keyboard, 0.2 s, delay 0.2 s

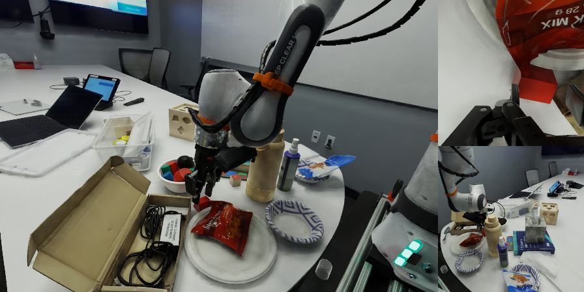R -18 397 480, -8 100 -5, -62 -9 -78, 50. Camera 444, 3 44 90, 100 -8 0

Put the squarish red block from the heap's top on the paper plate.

> f1 e1
